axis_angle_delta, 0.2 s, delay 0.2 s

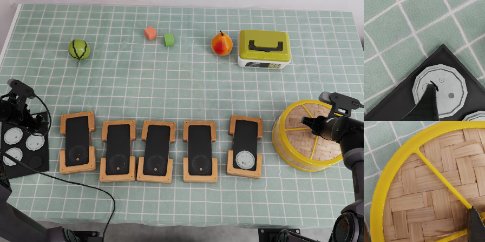R 326 -421 111, 44 -17 -88, -37 -93 -1, 18. L 378 453 62, 27 -15 -95, -52 -86 -1, 72. Camera 9 -4 872, 40 -1 -91, -1 -100 1

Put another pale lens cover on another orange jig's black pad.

right position: 0.0 0.0 0.0; gripper: 0.0
left position: 0.3 1.9 -0.7; rotation: -0.66 0.70 -0.27 1.5; gripper: 7.2
